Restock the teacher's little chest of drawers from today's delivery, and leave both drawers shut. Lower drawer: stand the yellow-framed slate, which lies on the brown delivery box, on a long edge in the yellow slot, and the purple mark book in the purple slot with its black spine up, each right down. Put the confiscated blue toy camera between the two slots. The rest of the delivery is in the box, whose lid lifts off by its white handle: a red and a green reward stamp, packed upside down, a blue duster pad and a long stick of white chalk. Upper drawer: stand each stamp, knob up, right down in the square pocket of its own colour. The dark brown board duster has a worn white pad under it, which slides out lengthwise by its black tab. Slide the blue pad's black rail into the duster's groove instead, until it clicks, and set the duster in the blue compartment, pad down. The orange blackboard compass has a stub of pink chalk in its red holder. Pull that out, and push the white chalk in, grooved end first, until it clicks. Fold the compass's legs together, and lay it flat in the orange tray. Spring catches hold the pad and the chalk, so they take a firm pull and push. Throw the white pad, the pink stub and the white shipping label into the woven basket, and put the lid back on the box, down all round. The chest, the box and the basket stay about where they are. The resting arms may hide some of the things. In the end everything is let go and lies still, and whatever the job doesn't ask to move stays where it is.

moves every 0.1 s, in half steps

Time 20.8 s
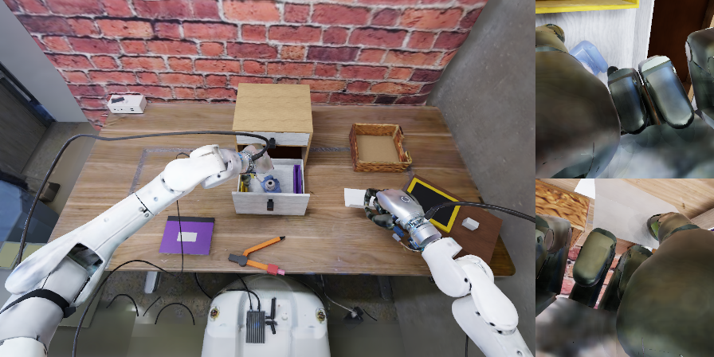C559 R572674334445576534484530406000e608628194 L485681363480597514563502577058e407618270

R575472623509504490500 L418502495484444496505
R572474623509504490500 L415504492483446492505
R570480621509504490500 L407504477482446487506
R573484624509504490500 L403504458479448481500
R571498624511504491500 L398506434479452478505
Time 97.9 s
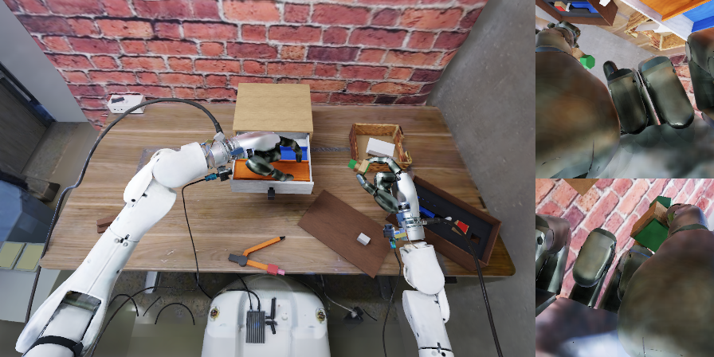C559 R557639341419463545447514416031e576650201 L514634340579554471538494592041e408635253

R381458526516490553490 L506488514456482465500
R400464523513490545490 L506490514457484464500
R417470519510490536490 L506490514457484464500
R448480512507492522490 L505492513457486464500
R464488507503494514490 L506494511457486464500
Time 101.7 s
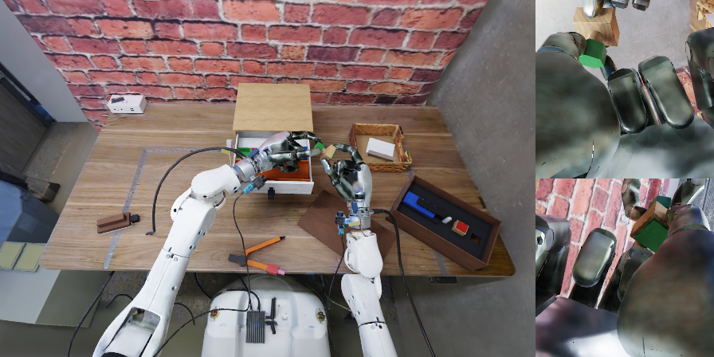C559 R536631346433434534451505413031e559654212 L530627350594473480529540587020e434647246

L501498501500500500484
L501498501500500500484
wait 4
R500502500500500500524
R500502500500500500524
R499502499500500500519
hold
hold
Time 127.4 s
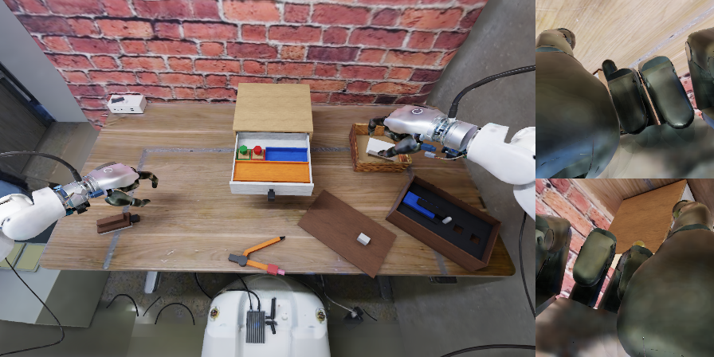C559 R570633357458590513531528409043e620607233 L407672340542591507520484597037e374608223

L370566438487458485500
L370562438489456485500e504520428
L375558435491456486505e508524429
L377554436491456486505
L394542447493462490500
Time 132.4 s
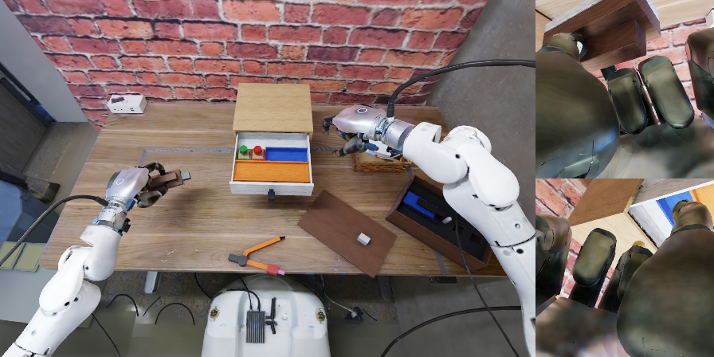C559 R541633357458590513531528409043e613615242 L426661349540574555463458583017e387629203

L630424530515496495490
L631424528515498492490
L633426527514500491490
L634430525511500491490e546538580
L640440522505504491490e552534588
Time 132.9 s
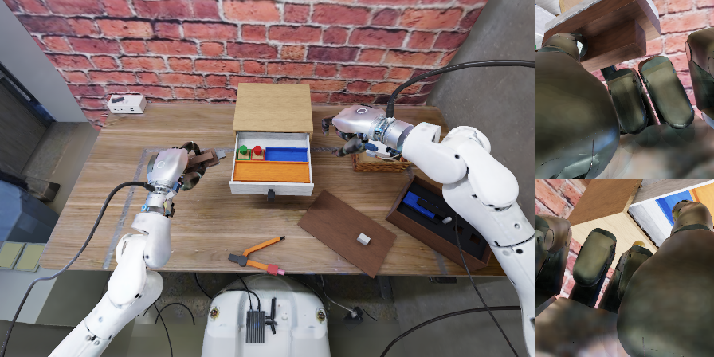C559 R541633357458590513531528409043e613615242 L455646356541567563458453577017e398640217

L645448516502506491490
L646460512500506492490
L648470511495508493490
L648480508494510492490
L648480508494510492490
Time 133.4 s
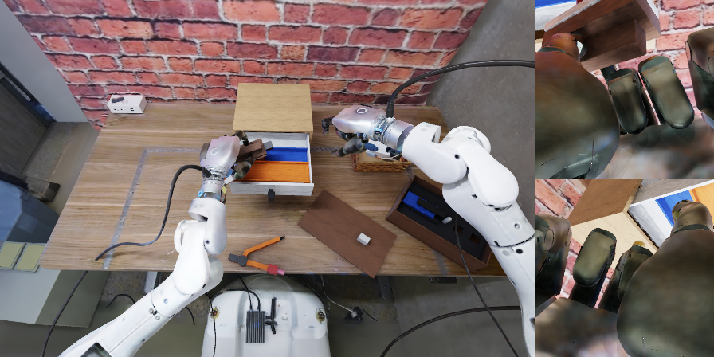C559 R541633357458590513531528409043e613615242 L489640358547567558459458581017e417646236

L642486505494508492490
L636486505494508492490
L613488504493506493490
L592488503494504495490
L561488504
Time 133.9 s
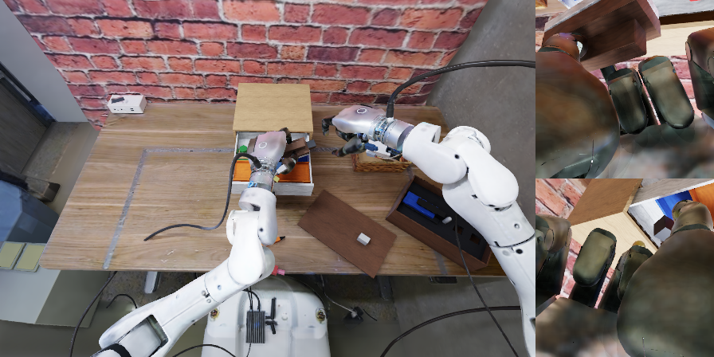C559 R541633357458590513531528409043e613615242 L517639359553567551461466586017e436646247

L541492502499502499490e541502500
L516494504e524504492
L504498501
L496498502
L499496501
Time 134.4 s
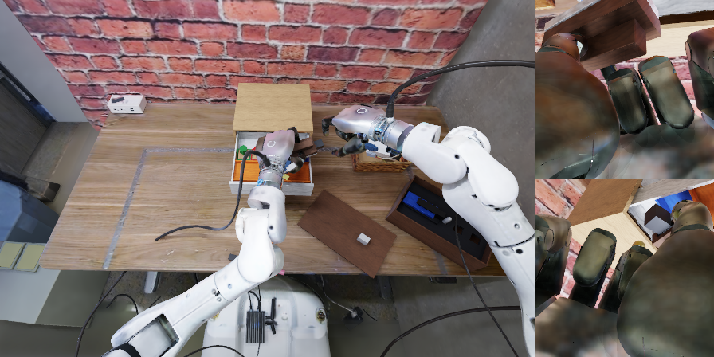C559 R541633357458590513531528409043e613615242 L520639359554568550462466586017e440647247

L499496501
L499496501
L500496500
L500496500
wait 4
R488512516499500499500
R479522529497500500500
R479524529
R486520525497500500500
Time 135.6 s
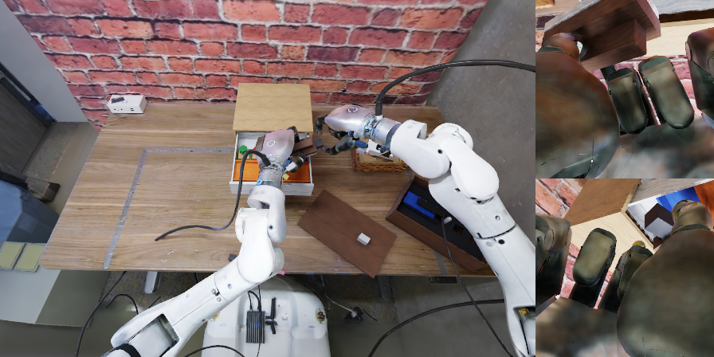C559 R537637362457590512531527409043e610617246 L520638359554567551462466586017e441647247

R487518518
R489514515497498500500
R491512510
R496506507
R496508504
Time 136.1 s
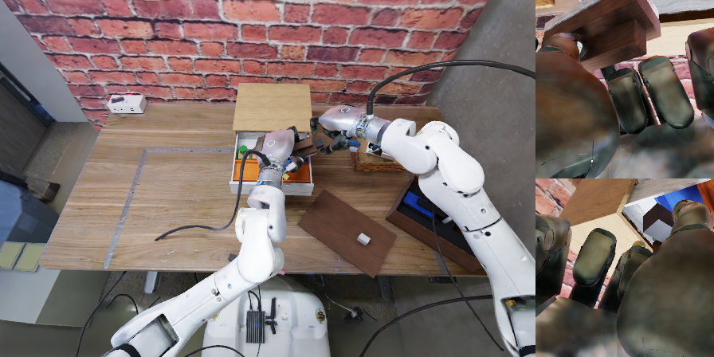C559 R535640364457590510531525408043e607618250 L520638359554567551462466586017e441647247

R496508504
R494512503
R494512503
R496510502
R500506500499500499495
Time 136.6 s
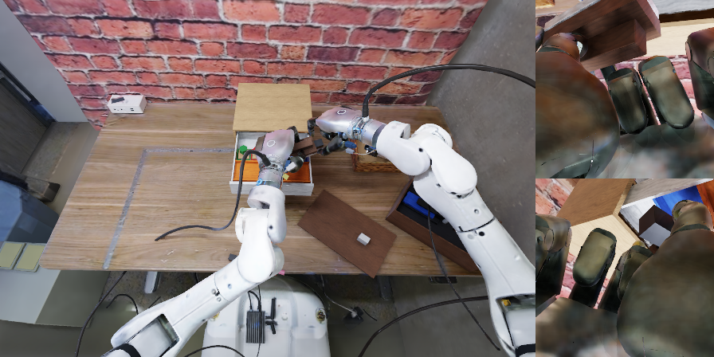C559 R533643365457590510532526409041e606619250 L520638359554567551462466586017e441647247

R501502499500500500495
R501500501500500500489
R501500501500500500489
R503498500500500500489
R503498500500500500489
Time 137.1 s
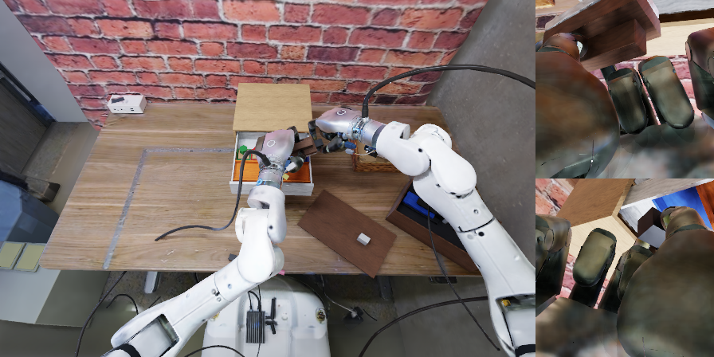C559 R533643365457590510532525409020e606619250 L520638359554567551462466586017e441647247

R501500501500500500490
R501500501500500500492
R501500501500500500495
R501500501500502500495
R501500501500502500505
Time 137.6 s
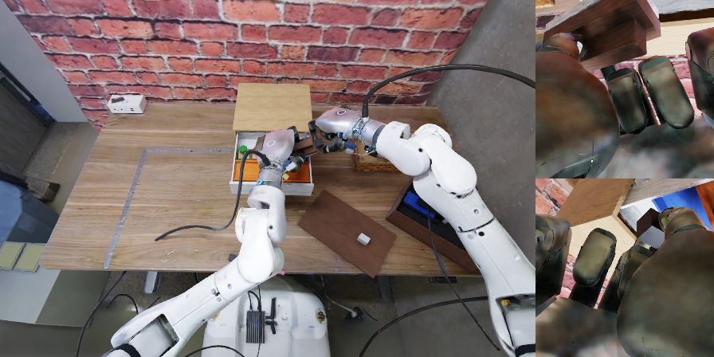C559 R533643365457590510531525409018e606619250 L520638359554567551462466586017e441647247

hold
hold
hold
R513498504
R524496506
R540492512
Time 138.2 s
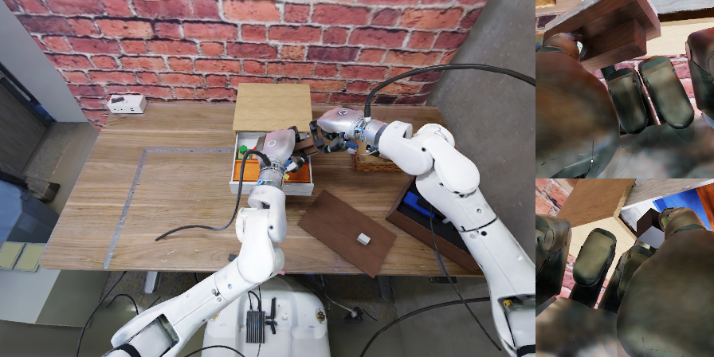C559 R534643364456589509532525409018e607618250 L521638359554567550462466586016e441647247

R555490517
R568486524 L494500503
R556486519 L497500503
R539488511
R522492506
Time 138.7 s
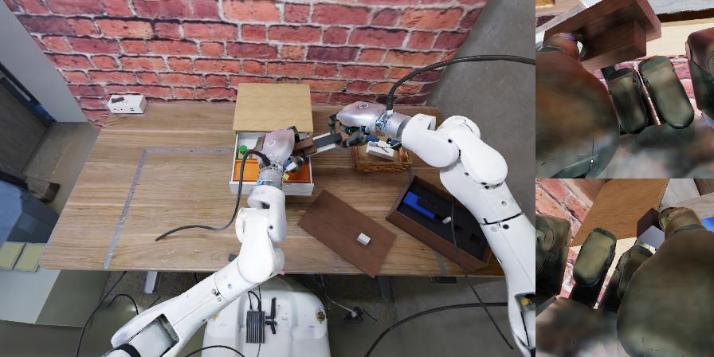C559 R547641368457590510531525408018e610615249 L520638359554567551462466586017e441647247

R516492506
R516492504
R519492506
R516492506
R513492504
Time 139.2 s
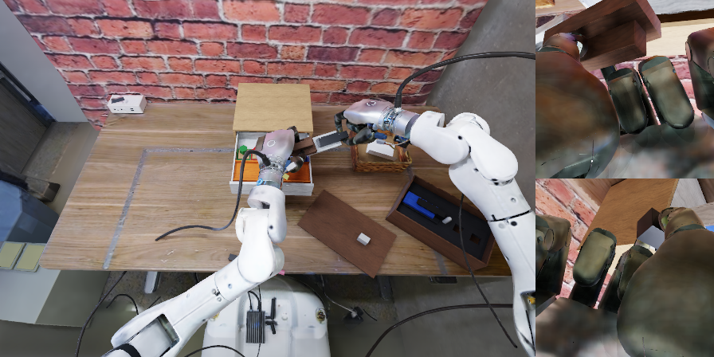C559 R551640370457590510531525408018e611613249 L520638359554567551462466586016e441647247

R513492504
R513492504
R510492504
R503494503
R499494501
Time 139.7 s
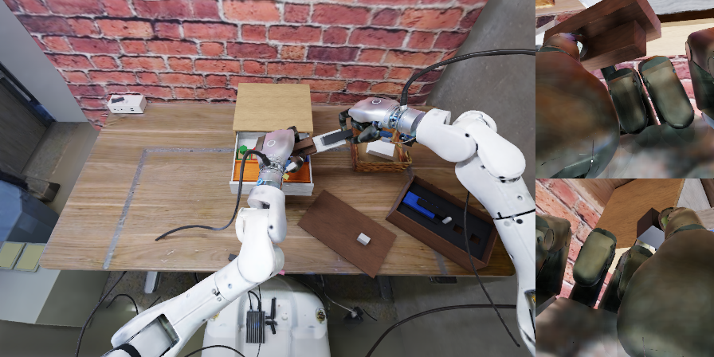C559 R554640370458590510530525408018e611612249 L520638360554567551462466586016e441647247

R497496500
R497496500
R497496500
R496496499
R496498499
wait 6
R516510506496504504500
R532520513492510509500
R569544531482526516500
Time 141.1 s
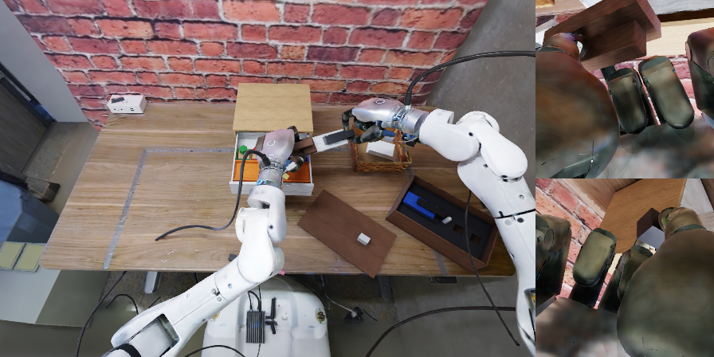C559 R558642372453588509525523406018e611613250 L520638360554567551462466586016e441647247

R595560544477536525500
R613574552477546525500
R616576554480552522500
R611578553484554518500
R610578552485554513500
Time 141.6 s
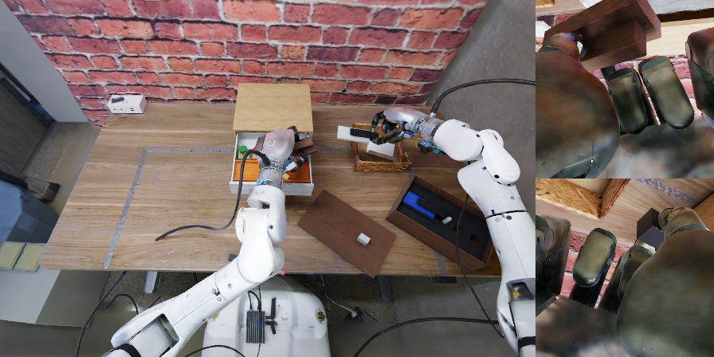C559 R584659385442580517481508402018e606616253 L520638360554567551462466586016e441647247

R606580551489554506500
R604582552492554500500
R595588547494552495500
R591590543497552492500
R571584529498542487500
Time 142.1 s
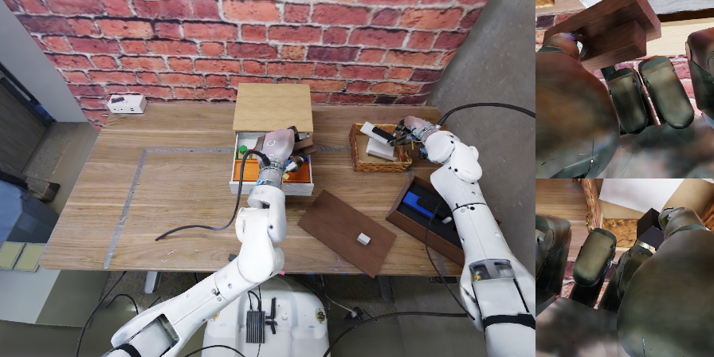C559 R610679398458582539439506421018e596619262 L520638360554567551462466586016e441647247

R553576519496532483500
R533554508497520486500
R519538503497512489500
R510518501498506493500
R501508499
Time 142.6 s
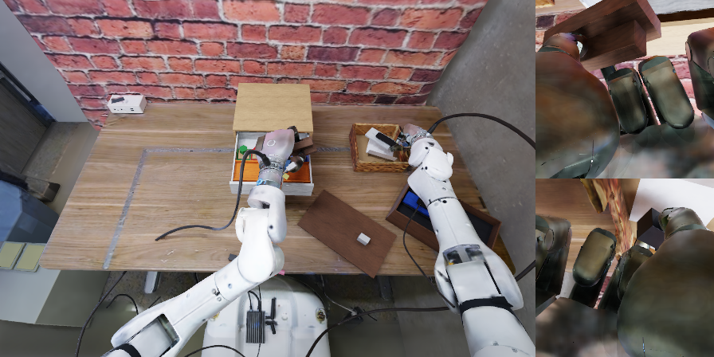C559 R616689400472586542430512429018e588619269 L520638360554567551462466586016e441647247

hold
hold
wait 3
R501502499500500500529
R501502499500500500529
R501502499499500501514
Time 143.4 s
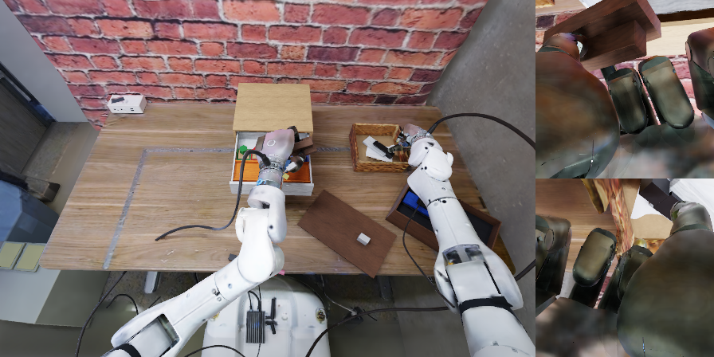C559 R616689400472586542430512430039e588619269 L520638360554567551462466586016e441647247

hold
hold
hold
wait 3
R508484491500498503500
R516468482502496504500
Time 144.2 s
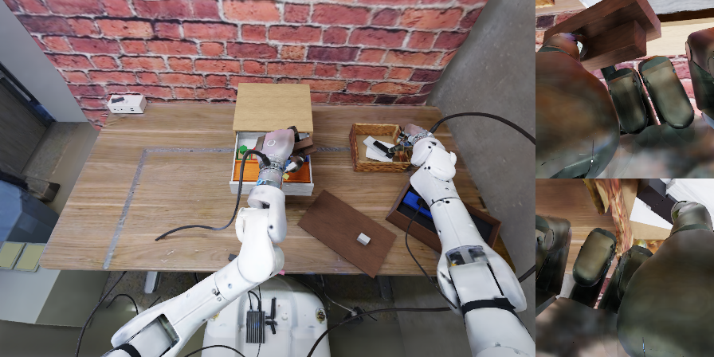C559 R617688399470586541431510429040e591619266 L520638360554567551462466586016e441647247

R537450450503490506500
R546444420505484507500
R555460387504484504500
R548482370504484504500
R538504358500488503500
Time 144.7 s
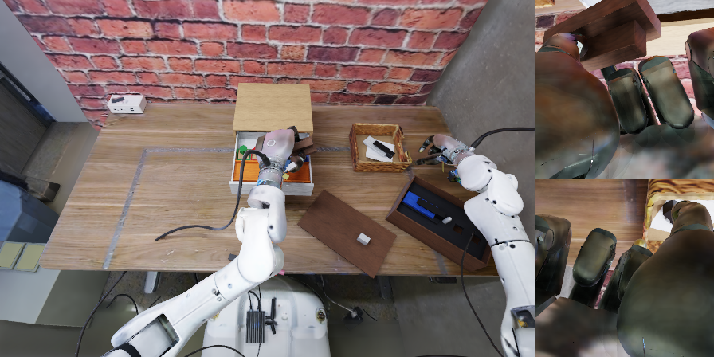C559 R627678375460582540439509421040e609621240 L520638360554567551462466586016e441647247

R538510355499492501500
R531510357497496503500
R530512354494498503500
R528510354492502500500e527458376
R529506359489504500500e518458383
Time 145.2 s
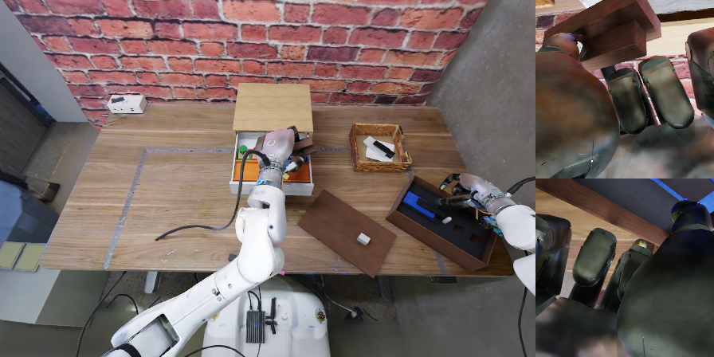C559 R634680341456582536441504420040e618616208 L520638360554567551462466586016e441647247

R523504380487502499500
R520502399489504500500
R511498434492502500500
R509498457
R503498481
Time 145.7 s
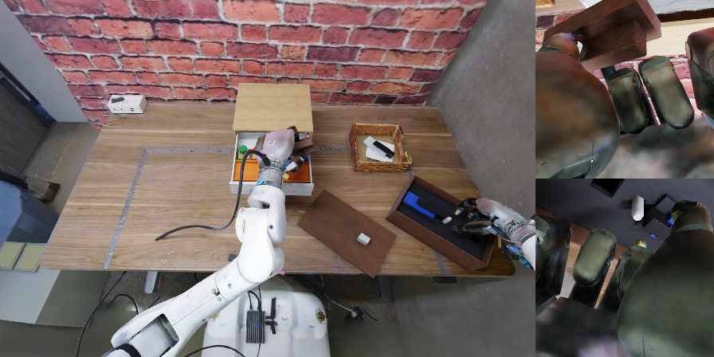C559 R638680322456584531439498421040e619611194 L520638360554567551462466586016e441647247

R500502492
hold
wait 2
R504516520500502500500
R507530536
R506532541
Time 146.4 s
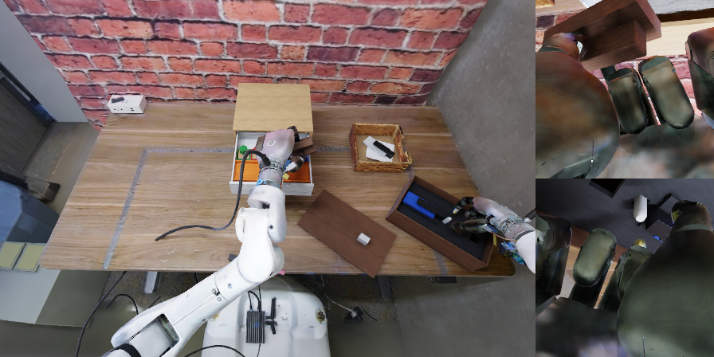C559 R638683326457585531439498421040e619612197 L520638360554567551462466586016e441647247

R502518524
R499516518
R499518518500502500500
R497520519
R498516514
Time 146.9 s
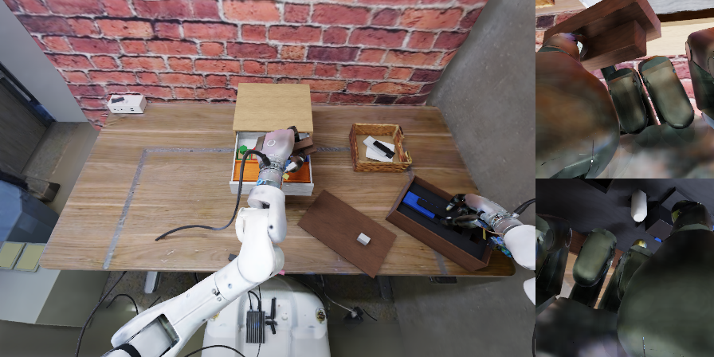C559 R638688330457584531438497421040e619614203 L520638360554567551462466586016e441647247

R499514510
R498512509
R496512507
R495512506
R496512504
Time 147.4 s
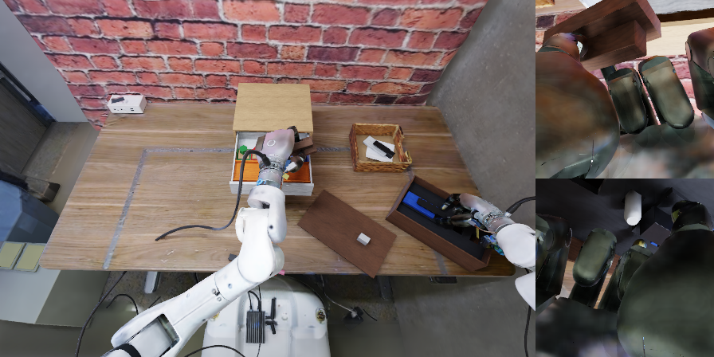C559 R637691332457584531438497421040e619615205 L520638360554567551462466586016e441647247

R500508503500502500460
R501504501500502500460
R503502500500500500486
R501500501500500500486
R501500501500500500486
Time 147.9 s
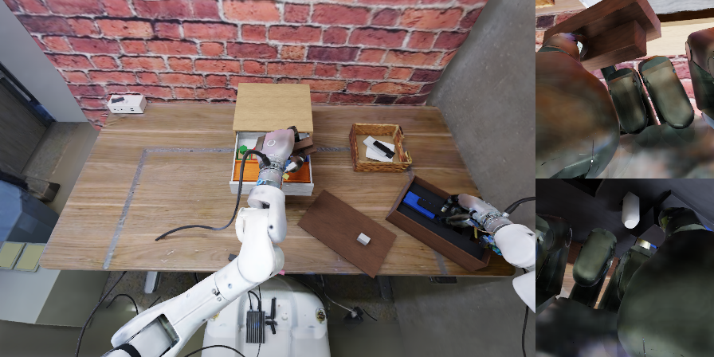C559 R636691332457584531438497422017e619615205 L520638360554567551462466586016e441647247

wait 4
R500484500
R500468500
R493434507501496499490
R484412512503494497490
R446416538505478494490
